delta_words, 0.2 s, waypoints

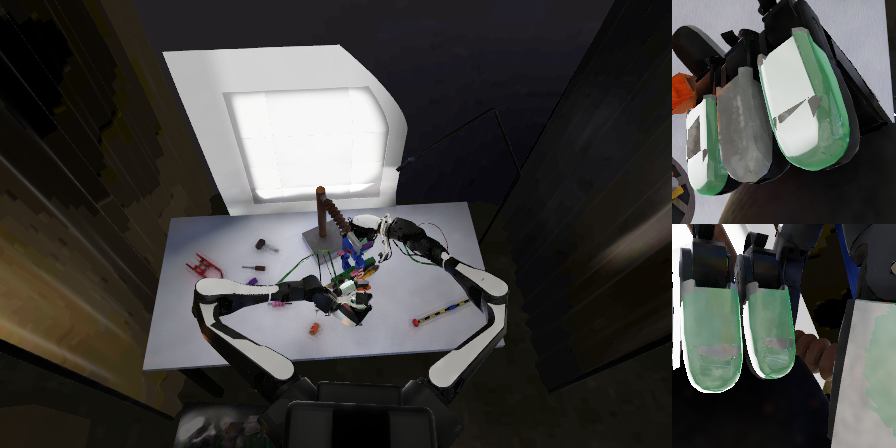R 39 1123 662, -85 18 -49, 49 -6 -87, 13, tips 45 96 72, 49 57 76, 24 79 11, 36 79 -5, 51 78 -21. L 102 1159 528, 57 30 77, 27 81 -51, 31, tips 21 -105 68, 22 -45 71, 16 -78 7, 32 -76 -5, 50 -74 -17. Camera 1306, 0 83 56, 100 0 0

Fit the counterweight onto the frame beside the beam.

R up 2 tipaway 0 close 13t500501500i500499500 L right 2 up 3 away 1 tipaway 1 tipright 1 open 6
